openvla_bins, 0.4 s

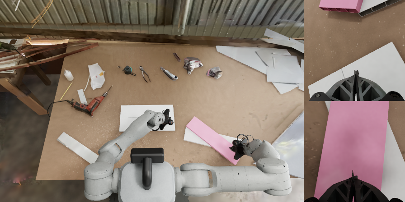R 521 312 1219, -22 21 95, 57 -76 30, 0. L 137 139 1326, 51 15 84, -32 95 3, 0. Camera 1292, 1 -49 -87

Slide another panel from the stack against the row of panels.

186 160 113 129 147 148 0 196 129 131 139 141 147 0
